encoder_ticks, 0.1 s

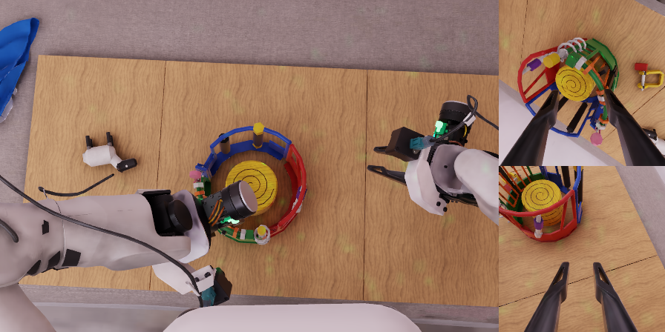R joints -89 -59 116 1 69 26 1, 305 -143 168, 27 70 -66, 93 -37 -1, 22. L joints -103 42 -121 -26 -7 -34 8, 218 57 171, 5 -40 -92, -34 86 -39, 41. Camera 141 26 1058, 18 0 -98, -3 -100 0
1035,1381,3365,2058,2839,2339,2059,22,875,2522,675,1750,1969,1662,2137,41

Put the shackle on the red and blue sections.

1035,1381,3365,2058,2839,2339,2059,22,860,2562,637,1736,1894,1711,2164,42
